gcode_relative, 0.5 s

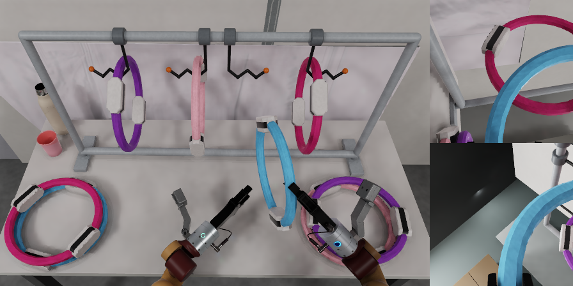R 404 -170 333, 42 67 61, 75 12 -65, 23. L 504 -92 129, 69 -72 9, -17 -4 98, 55. Camera 1 1 1008, 62 -1 -79, -2 -100 -1

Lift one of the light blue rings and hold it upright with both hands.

T1 G91 G1 X0.8 Y-0.3 Z0.6 A0.3 B-0.1 C0.1 S0.0
T2 G91 G1 X-0.2 Y0.4 Z-0.6 A-0.1 B0.1 C0.3 S55.8
